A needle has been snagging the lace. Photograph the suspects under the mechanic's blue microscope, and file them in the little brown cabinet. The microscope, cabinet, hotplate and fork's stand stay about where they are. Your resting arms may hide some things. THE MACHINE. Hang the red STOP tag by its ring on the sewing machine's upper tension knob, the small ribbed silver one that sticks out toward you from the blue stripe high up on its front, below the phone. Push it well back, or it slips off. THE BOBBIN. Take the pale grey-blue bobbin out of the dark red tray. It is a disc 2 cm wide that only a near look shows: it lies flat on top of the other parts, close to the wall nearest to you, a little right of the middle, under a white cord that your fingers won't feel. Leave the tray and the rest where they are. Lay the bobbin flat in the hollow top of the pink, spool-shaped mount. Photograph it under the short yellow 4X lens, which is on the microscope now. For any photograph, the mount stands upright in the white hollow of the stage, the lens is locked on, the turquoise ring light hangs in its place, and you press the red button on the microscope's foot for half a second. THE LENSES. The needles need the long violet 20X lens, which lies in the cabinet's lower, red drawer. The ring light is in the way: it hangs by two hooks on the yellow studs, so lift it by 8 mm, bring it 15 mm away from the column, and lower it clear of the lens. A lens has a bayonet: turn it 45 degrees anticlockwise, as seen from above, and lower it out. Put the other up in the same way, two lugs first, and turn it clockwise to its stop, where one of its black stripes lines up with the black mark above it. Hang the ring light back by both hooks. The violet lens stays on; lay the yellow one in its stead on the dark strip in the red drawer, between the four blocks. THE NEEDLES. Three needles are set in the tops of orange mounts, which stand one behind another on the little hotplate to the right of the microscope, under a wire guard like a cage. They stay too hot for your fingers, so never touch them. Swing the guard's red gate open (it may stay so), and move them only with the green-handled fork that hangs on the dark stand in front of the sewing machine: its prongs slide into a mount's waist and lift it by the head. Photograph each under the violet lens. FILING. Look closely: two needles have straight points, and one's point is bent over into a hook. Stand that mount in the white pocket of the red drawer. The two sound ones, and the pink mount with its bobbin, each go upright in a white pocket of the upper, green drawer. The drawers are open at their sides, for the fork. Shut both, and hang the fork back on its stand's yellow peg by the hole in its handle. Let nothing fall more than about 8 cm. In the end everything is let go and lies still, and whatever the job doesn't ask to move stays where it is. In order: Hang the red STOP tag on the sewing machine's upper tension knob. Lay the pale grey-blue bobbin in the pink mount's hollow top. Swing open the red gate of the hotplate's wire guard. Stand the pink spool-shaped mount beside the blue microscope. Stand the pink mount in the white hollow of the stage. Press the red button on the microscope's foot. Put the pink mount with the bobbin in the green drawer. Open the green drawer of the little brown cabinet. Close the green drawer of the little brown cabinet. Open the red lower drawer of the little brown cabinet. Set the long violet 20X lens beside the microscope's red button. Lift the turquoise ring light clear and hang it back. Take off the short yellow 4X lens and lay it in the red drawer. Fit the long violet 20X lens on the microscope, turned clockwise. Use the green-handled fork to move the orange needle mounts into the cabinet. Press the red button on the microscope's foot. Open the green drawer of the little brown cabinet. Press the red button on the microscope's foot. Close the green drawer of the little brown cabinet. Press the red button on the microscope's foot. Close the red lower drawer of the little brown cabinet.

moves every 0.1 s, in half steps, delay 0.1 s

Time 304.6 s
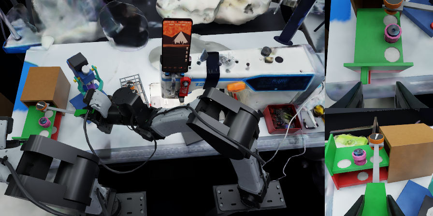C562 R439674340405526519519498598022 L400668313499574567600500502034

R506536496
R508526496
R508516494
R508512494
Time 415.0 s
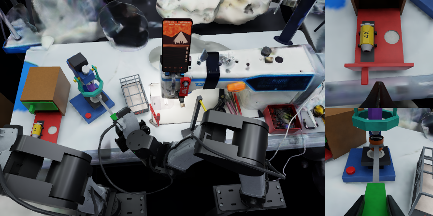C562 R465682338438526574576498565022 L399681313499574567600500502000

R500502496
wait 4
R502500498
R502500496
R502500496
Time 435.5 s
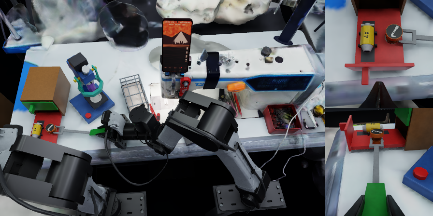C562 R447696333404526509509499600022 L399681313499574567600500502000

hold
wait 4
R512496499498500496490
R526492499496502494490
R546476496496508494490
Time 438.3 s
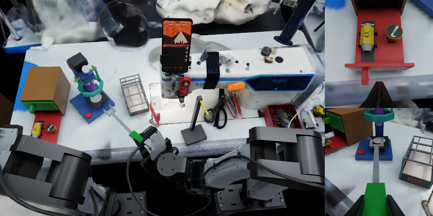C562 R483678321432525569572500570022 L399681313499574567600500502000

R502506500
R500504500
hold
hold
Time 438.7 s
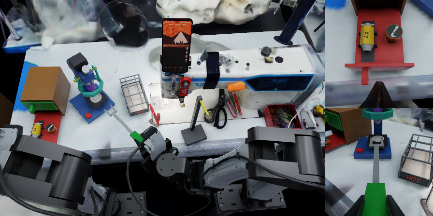C562 R483679321433526570572500569022 L399681313499574567600500502000

L500506504518504507500
L498512510533510516500
L500542504545508514500
L500566500551504512500
L497572514536498506500
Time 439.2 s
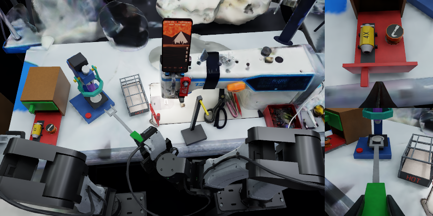C562 R483679321433526570572500569022 L400688312498564577600502501000

L492564532520496503500
L487530553510498506500
L491512568508496502500
L497502570506496498500
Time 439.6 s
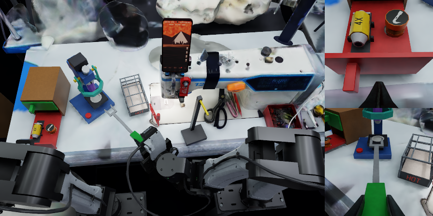C562 R483679321433526570572500569022 L400697316498559581600502502000

L497502566504494496500
L491498564502494498500
L489496564502492498500
L489496566502492500500
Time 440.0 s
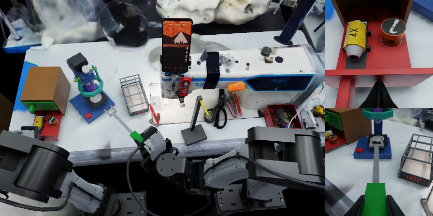C562 R483679321433526569572500569022 L401697328499558582600501501000

L487496565502492500500
L489498566502494500500
L489500566502494500500
L489498566500494500500
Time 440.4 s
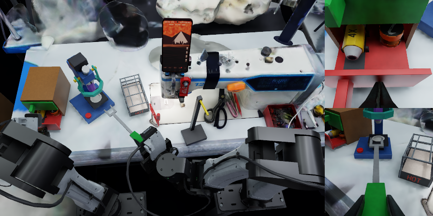C562 R483679321433526569572500570022 L402697338500558582600499501000

L487496565502494500500
L485492555502496502500
L486492547
L485492529
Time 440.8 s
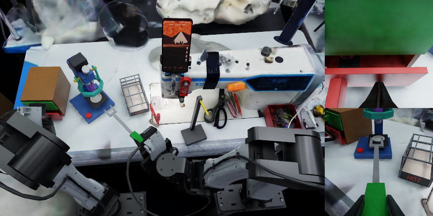C562 R483679321433526569572500570022 L402698346501558581600498501000

L485492519504496504500
L485492511504498504500
L485492511504498506500
L488492509504498506500
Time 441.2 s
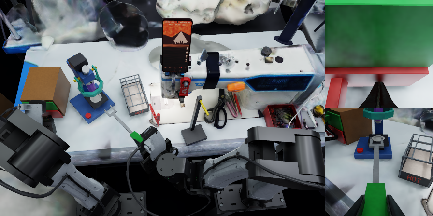C562 R483679321433526569572500570022 L402698348501558581600497501000

L488492509504498506500
L490494510
L492494508
L496496504
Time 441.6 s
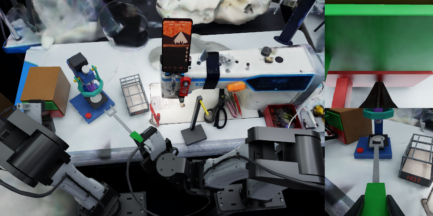C562 R483679321433526569572500570022 L401697349499557582600499502000

L496498502
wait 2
R526520493489502479490 L509486482498504496500
R551542484478504461490 L520474465496506492500
R567530479472506457490 L515448447498504494500
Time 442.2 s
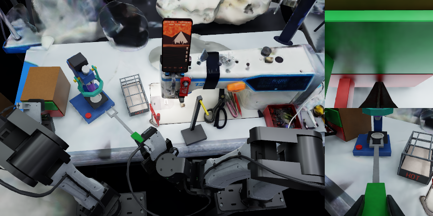C562 R484680320434530569572498569022 L401697349499558582600499502000

R569518473468508458490 L511422434500502500500
R570504469464508460490 L505426446
R574498467462510460490 L510446462502504500500
R586492466460512458490 L519478477500506494500
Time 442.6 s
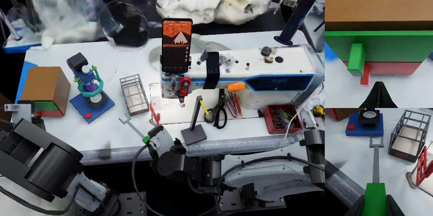C562 R492678317442549565574498568021 L398686342495557582600503504000

R596490465456514454490 L525496481500506492500
R610486457452514450490 L523496487500506492500
R618482452449516445490 L519492489502504494500
R629470444443516443490 L516492491502504496500
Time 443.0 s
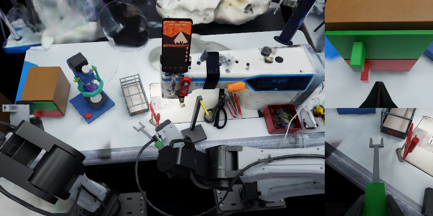C562 R502672313454569556577499564021 L399686340496558581600501503000

R635458438439516441490 L514490491
R633448440439514445490 L512492493
R627446442438512447490 L510496494
R616456466444514455490 L508500496
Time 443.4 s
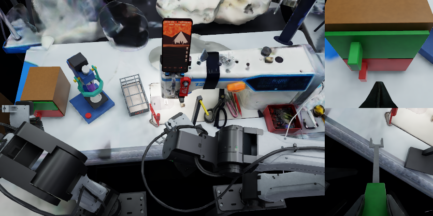C562 R516660306475591533581501559021 L400684339498557582600501502000

R603460487452516466490 L506504498
R592474510463518476490 L504504498
R579482524471516483490 L502504498
R562492541477516485490 L502504498
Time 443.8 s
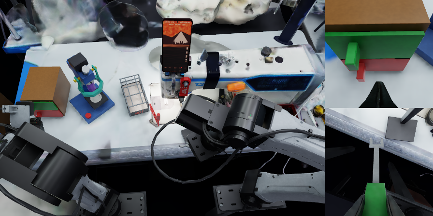C562 R528655310488598518590503544021 L400684339499557582600500501000

R547496556479516485490 L502504498
R524498549481508485490
R508502538483502487490
R501498514488496493490
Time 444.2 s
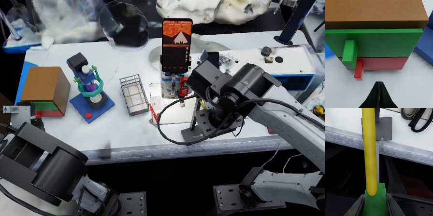C562 R533656320496599511594500533022 L401685339499557582600500501000

R504494500492494496490
R508488494
R508488492
R508490492
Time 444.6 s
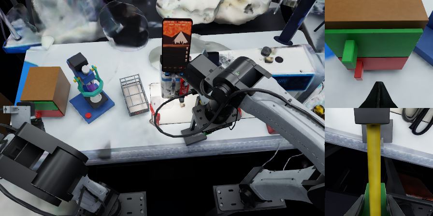C562 R532656322497600508594500535022 L401685339499557582600500501000

R510492492
R508492492
R506496494
R504498496
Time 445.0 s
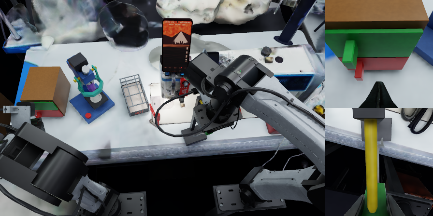C562 R533655321498600507593499536022 L401685339499557582600500501000

hold
hold
hold
hold
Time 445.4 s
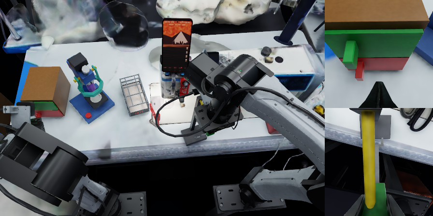C562 R533655321499600506593499536022 L401684339499557582600500501000

R493504512
R487508519500502502490
R489508519
R489506514
R492500508
R494500504
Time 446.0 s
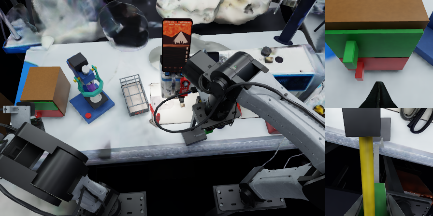C562 R533656323499600505594499535022 L401684339499557582600500501000

R496500504
R496500504
R496500504
hold
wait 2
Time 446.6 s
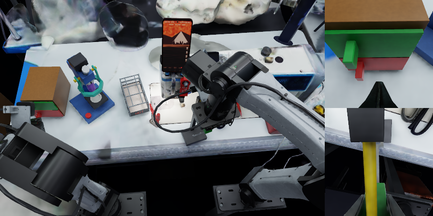C562 R532656323499600506594499535022 L401684339499557582600500501000

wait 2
R498500506
R495500512
R495500512
R496500510
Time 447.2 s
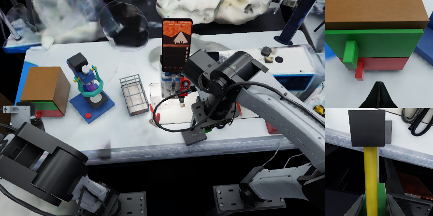C562 R532656324498600506594499535022 L401684339499557582600500501000

R498500506
R498500504
hold
hold
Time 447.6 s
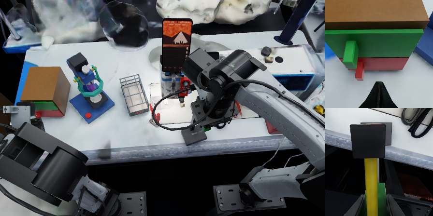C562 R531656324498600506594499535022 L401684339499557582600500501000

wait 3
R500500508502498500490
R495500514
R495500512
R496500508
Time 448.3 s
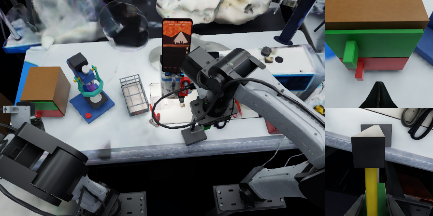C562 R531656326498600506593500536022 L401684339499557582600500501000

hold
hold
hold
R500500508
R497502514
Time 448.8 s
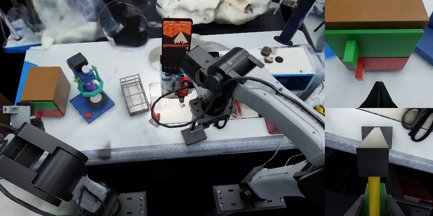C562 R531656326498600506593500536022 L401684339499557582600500502000

R495502514
R496502508
hold
hold
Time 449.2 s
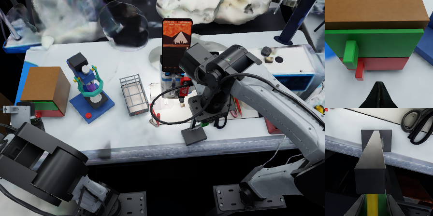C562 R530657328498600506593499536022 L401684339499557582600500502000

hold
R498500504
R496500510
R496500510
R498500508
hold
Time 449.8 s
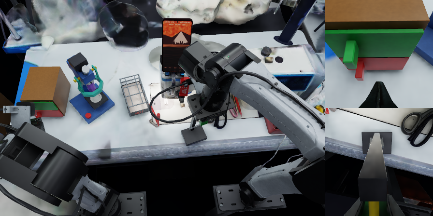C562 R530657329498600506593500536022 L401684339499557582600500502000

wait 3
R500504500
R500508502
R500508500500500500524
R500508500498500498524
R502508498498500498521
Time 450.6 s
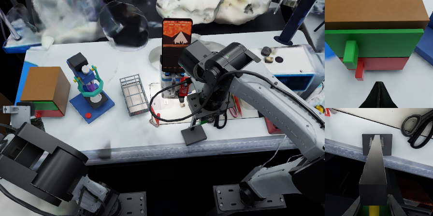C562 R529656330497600507593500536034 L401684339499557582600500502000

R502508496
R502506496
R502506496
R502506496
R502506496
R502506496
R502504496
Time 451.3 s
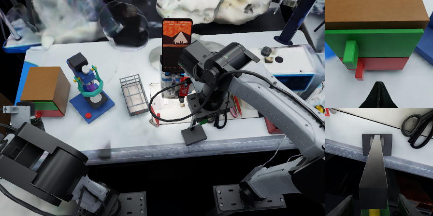C562 R529657330498600507593500536044 L400684339499557582600500502000

hold
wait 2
R506492490508504500500 L510494492498502494540
R511484482518508503500 L521488485497502488540
R521472471534512508500 L523464473497502488534
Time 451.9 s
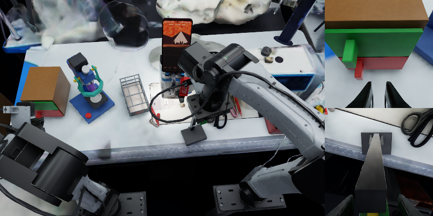C562 R530658329498600507593499536044 L401685338499558581600499502027

R530458463549514512500 L522440469496504490511
R534452468565516519500 L505416472502504498506
R533450478575518524500 L497404478506506504500
R523462483569514525500 L497422484506504504500
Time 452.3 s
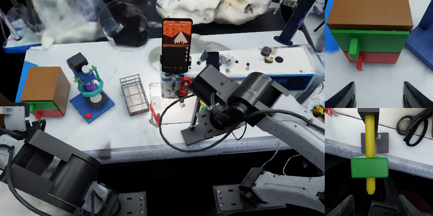C562 R534653320491595529594498535044 L401676333498560580600498504049

R513468487559510527500 L498438490506504502500
R502480494543506520500 L504464496504506498500
R494486498529504515500 L504478500504506498500
R494488510519508511500 L506484504506506498500
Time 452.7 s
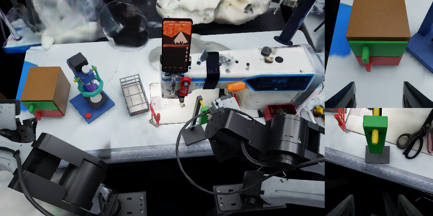C562 R536650313479583552592499540044 L400668331497559580600501504049

R497486514514510509500 L504486506506504498500
R499484516512510509500 L502484506506504498500
R499486512510508506500 L502486506506504498500
R498486510510506506500 L500486506506504500500
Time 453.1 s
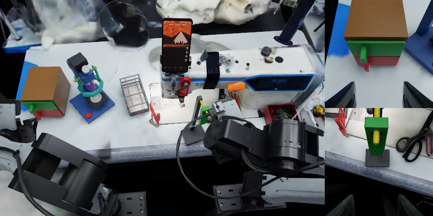C562 R536650313479581555593499538044 L401668331498559581600500503049

R498486510508504506500 L500490506
R498488508506504504500 L500496502
R500492506504502504500
R498494504
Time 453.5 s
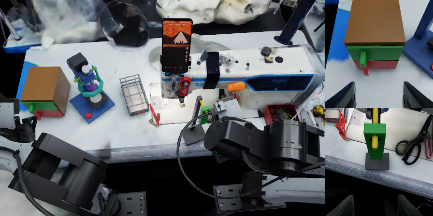C562 R536649314478579557593499536044 L401666332499557582600500502049

R498496502
hold
hold
hold
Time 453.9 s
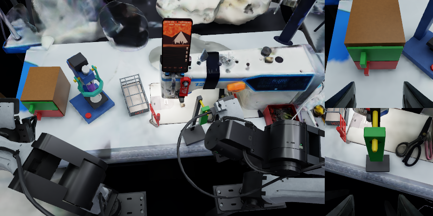C562 R535649314478578558593500536044 L401666332499557582600500501049

hold
hold
hold
hold
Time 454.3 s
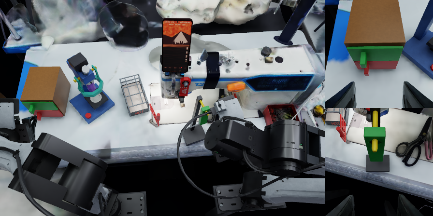C562 R535649314478578558593500536044 L401666332499557582600500501049

hold
hold
hold
hold
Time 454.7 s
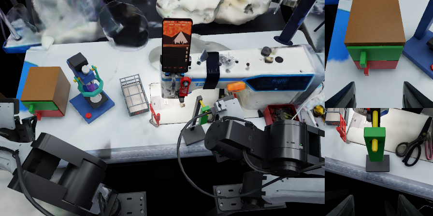C562 R535649314478578558593500536044 L401666332499557582600500501049

hold
hold
hold
hold
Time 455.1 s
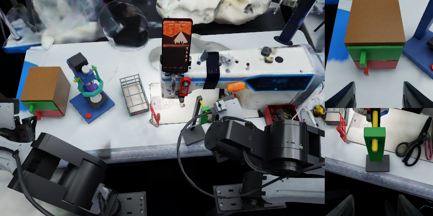C562 R535649314478578558593500536044 L401666332499557582600500501049

done
